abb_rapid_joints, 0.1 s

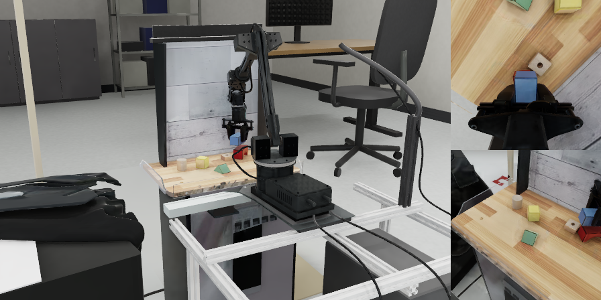R joints -16 26 5 1 59 36, 352 -98 67, -2 0 -100, 79 61 -1, 28. Camera -836 561 436, 85 -44 -29, -46 -89 -1
MoveAbsJ [-15.8,26.0,4.9,1.0,58.9,36.0], vmax, fine, tool0;
g_MoveTo 28.3;

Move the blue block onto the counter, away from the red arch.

MoveAbsJ [-18.2,20.0,13.9,1.0,55.8,33.1], vmax, fine, tool0;
g_MoveTo 15.6;
